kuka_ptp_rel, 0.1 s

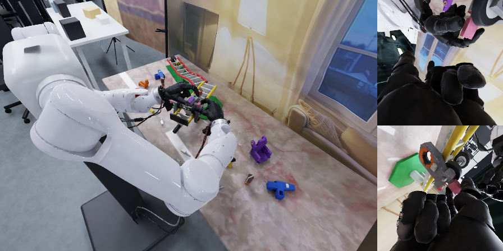R joints -48 -44 16 -72 13 -42 -5, 455 -68 196, -41 91 0, -90 -41 13, 25, tips -15 -132 179, -13 -170 182, -18 -134 104, -4 -136 98, 14 -135 95. L joints 90 -73 -51 -102 55 -6 27, 398 -91 281, 0 -100 5, 91 2 42, 38, tips 3 128 197, 6 178 185, 1 131 108, 14 131 99, 30 132 94. Camera 39 -550 773, 39 54 -75, 81 -59 0

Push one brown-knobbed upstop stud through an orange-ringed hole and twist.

R: PTP_REL {A1 0.06, A2 0.03, A3 0.07, A4 0.12, A5 0.08, A6 -0.02, A7 0.17}
R: GRIP(28.8)
L: GRIP(40.8)
